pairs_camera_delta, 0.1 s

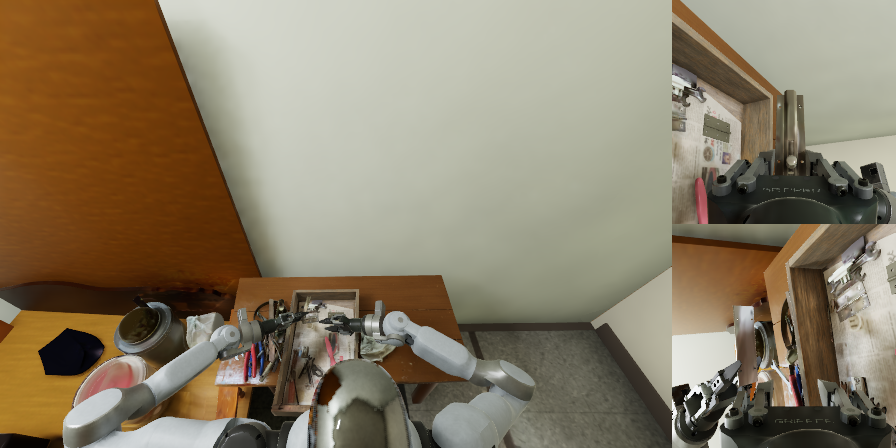R -46 393 1061, -86 17 48, 44 73 53, 46. L -122 354 1063, 83 -12 54, 37 -61 -71, 32. Camera 1208, -2 -70 -71

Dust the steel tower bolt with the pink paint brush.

R: position x=+4 y=+12 z=-5 rotation rx=+1.2 ry=+3.4 rz=-8.2 grip=+1 | L: position x=-5 y=+3 z=+4 rotation rx=+4.7 ry=-2.6 rz=+7.3 grip=-32
